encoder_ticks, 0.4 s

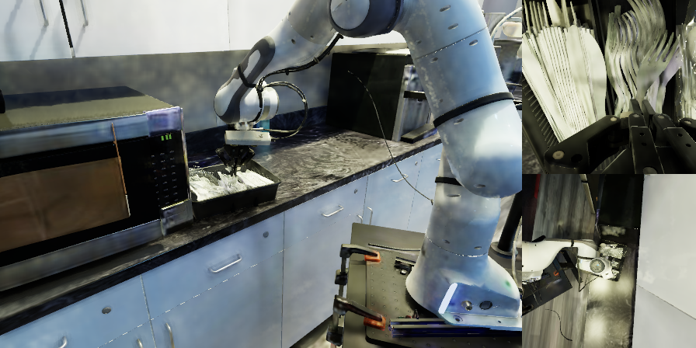R joints -8 28 -20 -112 20 147 15, 596 -292 80, 18 -3 -98, 82 55 14, 7. Camera 231 620 502, 26 -88 -40, -96 -28 -1
1961,2362,1822,775,2275,3719,2221,7

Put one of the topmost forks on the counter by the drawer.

1894,2330,1803,804,2255,3635,2093,0
